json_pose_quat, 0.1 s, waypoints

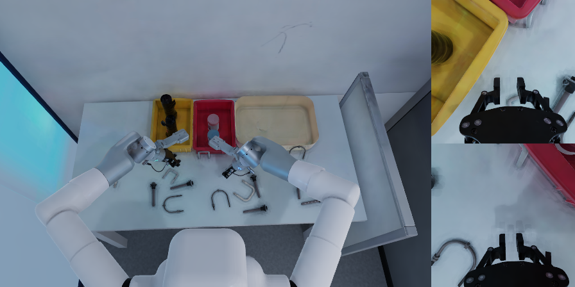R 466 -53 36, 11 30 -95, 78 -61 -10, 15. L 513 160 59, 26 -34 -90, -79 -61 0, 23. Camera 10 -15 1262, 43 1 -90, 1 -100 0
{"right": {"position": [0.466, -0.053, 0.036], "rotation": [0.113, -0.891, -0.424, -0.118], "gripper": 0.015}, "left": {"position": [0.513, 0.160, 0.059], "rotation": [0.095, 0.875, -0.432, 0.197], "gripper": 0.023}}

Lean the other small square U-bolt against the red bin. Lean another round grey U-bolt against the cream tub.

{"right": {"position": [0.437, -0.038, 0.049], "rotation": [0.060, -0.863, -0.500, -0.045], "gripper": 0.016}, "left": {"position": [0.512, 0.182, 0.066], "rotation": [0.075, 0.891, -0.429, 0.128], "gripper": 0.025}}
